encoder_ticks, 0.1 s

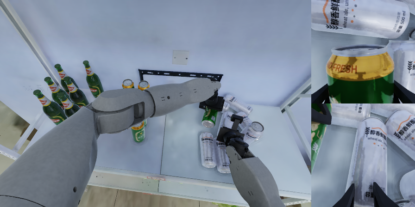R joints 5 -21 17 106 -45 -37 -42, 566 -231 76, 75 -14 -65, -19 -98 -1, 24. L joints 65 7 -88 -56 122 42 -37, 682 -165 92, 18 -32 -93, -29 -92 26, 67. Torso joints -37. Base. Head 8 52. Camera 149 68 767, 61 9 -79, 15 -99 0
2103,1805,2243,3252,1541,1631,1574,24,2782,2133,1048,1408,3436,2529,1623,67,-37,0,0,2048,2139,2643

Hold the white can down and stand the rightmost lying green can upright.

2106,1806,2241,3248,1535,1622,1572,25,2785,2133,1050,1408,3437,2529,1624,26,-37,0,0,2048,2139,2644
